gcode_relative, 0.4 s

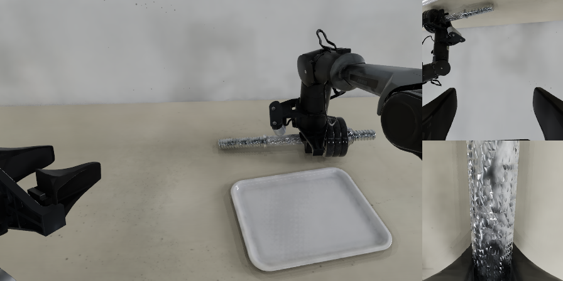R 512 -245 22, 11 -16 -98, 99 -9 13, 21. L 237 158 251, 80 -48 -36, 48 87 -10, 74. Camera 7 -10 487, 75 0 -66, -2 -100 -2

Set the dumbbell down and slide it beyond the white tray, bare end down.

T1 G91 G1 X-0.9 Y-0.4 Z0.0 A0.0 B0.2 C-0.3 S0.0
T2 G91 G1 X0.0 Y0.0 Z0.0 A0.0 B0.0 C0.0 S74.8
